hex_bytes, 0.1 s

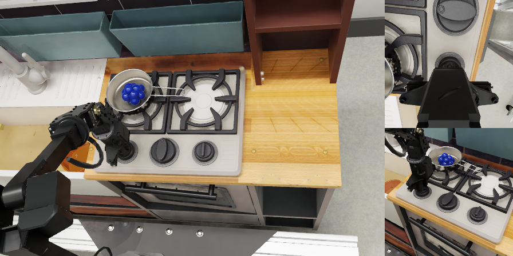R -298 688 285, -1 100 1, 0 1 -100, 14. Camera 717, -20 89 40, 98 22 0

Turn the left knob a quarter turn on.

7FE7F97B47F78038083ED
